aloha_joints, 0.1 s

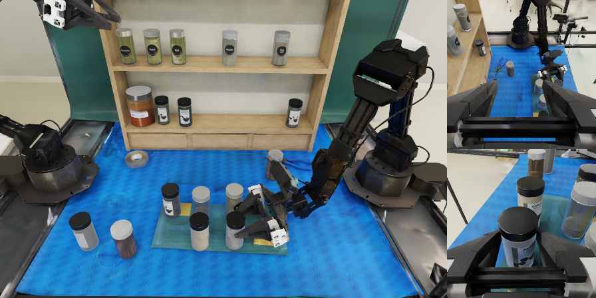R joints 30 25 47 -164 58 175, -189 -36 66, -27 93 -25, 96 27 0, 40. L joints 1 -55 22 -2 53 1, -2 227 464, -1 -94 -35, -100 1 1, 53. Camera -621 5 603, 81 -1 -59, 0 -100 2
[0.020, -0.958, 0.385, -0.036, 0.927, 0.015, 0.85, 0.522, 0.440, 0.824, -2.862, 1.014, 3.053, 0.65]

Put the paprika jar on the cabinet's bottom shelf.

[0.020, -0.958, 0.385, -0.036, 0.927, 0.015, 0.87, 0.521, 0.396, 0.828, -2.854, 0.976, 3.039, 0.51]
